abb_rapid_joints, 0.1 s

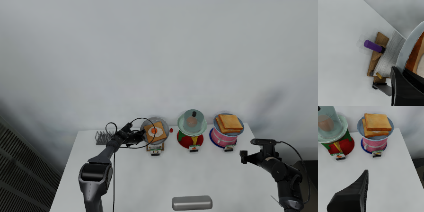R joints -25 52 -48 18 46 -25, 261 -364 262, 70 -9 -70, -12 -99 1, 95. L joints -7 114 -77 -50 30 7, 483 152 102, 48 -45 -76, 23 -77 60, 5. Camera -101 59 959, 70 -2 -71, -5 -100 -2
T_ROB_R: MoveAbsJ [-25.0,52.2,-47.9,17.9,46.2,-25.5], vmax, fine, tool0;
T_ROB_R: g_MoveTo 95.5;
T_ROB_L: MoveAbsJ [-6.9,113.8,-77.4,-50.1,30.4,6.8], vmax, fine, tool0;
T_ROB_L: g_MoveTo 5.4;

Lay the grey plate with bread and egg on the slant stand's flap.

T_ROB_R: g_MoveTo 96.0;
T_ROB_L: MoveAbsJ [-7.2,116.4,-78.6,-52.4,28.4,8.7], vmax, fine, tool0;
T_ROB_L: g_MoveTo 0.0;
